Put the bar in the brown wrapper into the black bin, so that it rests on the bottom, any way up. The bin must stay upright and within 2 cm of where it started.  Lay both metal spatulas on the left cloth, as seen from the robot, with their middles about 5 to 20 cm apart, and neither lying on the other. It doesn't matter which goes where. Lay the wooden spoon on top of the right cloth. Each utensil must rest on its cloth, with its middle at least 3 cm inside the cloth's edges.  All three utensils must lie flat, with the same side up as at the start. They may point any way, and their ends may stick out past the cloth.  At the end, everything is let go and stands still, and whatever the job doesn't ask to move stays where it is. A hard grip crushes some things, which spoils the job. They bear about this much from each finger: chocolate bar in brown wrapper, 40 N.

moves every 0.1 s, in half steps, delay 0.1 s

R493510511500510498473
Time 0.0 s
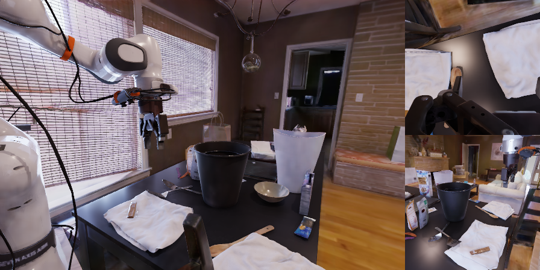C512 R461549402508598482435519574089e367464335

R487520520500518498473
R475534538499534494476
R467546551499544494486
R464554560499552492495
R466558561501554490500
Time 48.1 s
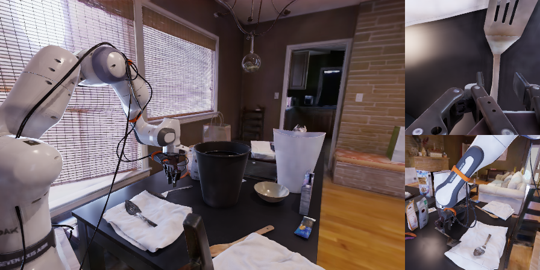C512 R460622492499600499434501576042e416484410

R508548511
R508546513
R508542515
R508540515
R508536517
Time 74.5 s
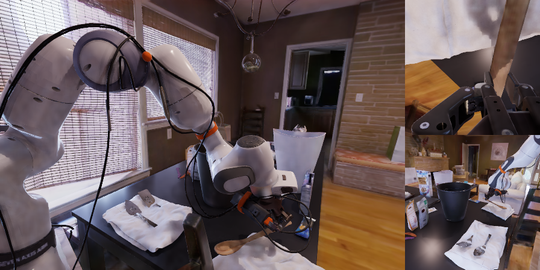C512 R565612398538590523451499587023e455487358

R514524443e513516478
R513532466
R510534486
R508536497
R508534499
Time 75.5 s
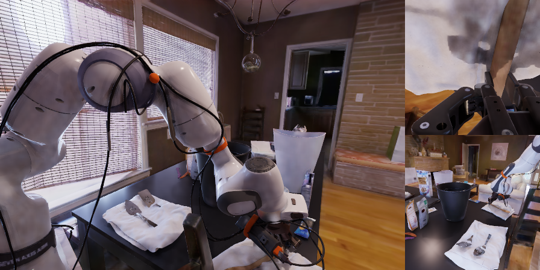C512 R567625388536591522449499586023e461495353

R509510495
R508504497
R508500499
R506496499
R506496499
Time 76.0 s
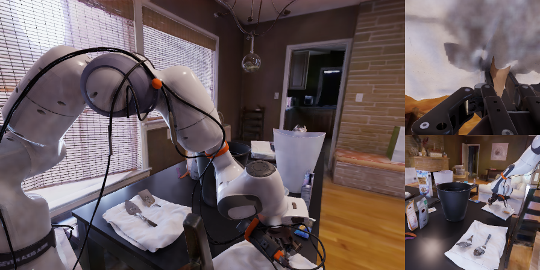C512 R568627387536591522449499586023e462496352

R504496499
R504496499
R504496499
hold
hold
hold
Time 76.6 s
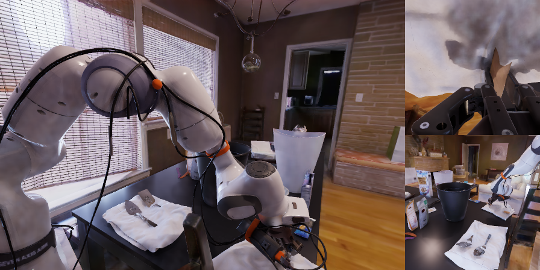C512 R568627387538590523449500586023e462497353

hold
hold
R496498501500502500523
R496498501500502500523
R496498501500500500523
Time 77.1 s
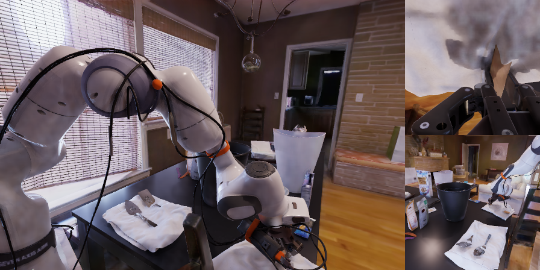C512 R569627387538590523449500586026e462497353

R496496501498500500515
R496476501498500500506
R496454501
R495416497
R493384495
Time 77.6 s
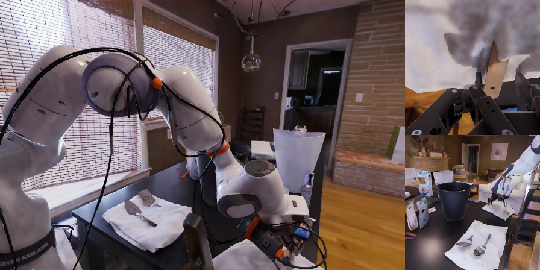C512 R570625388539589523449500586045e461495353

R485362494
R475354495499502506500
R469352494499502508500
R465358493499502508500
R464400491499504510500
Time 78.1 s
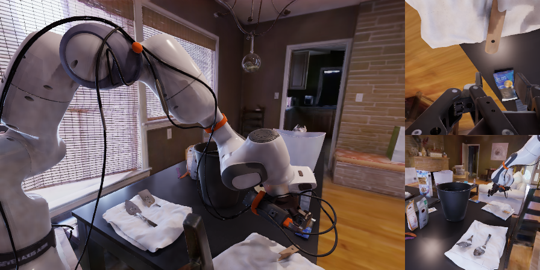C512 R573602388541588523448502586045e453485354

R464442491499504508500
R466480489499504508500
R470500488499504508500
R474504490501504508500
R480498489501504508500
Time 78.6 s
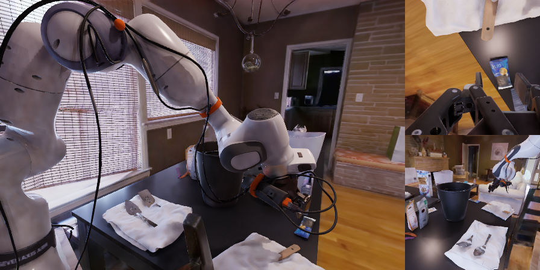C512 R571592389540589523448502586045e447478355

R484494490501502506500
R489490493
R492492499
R494494503
R496500503
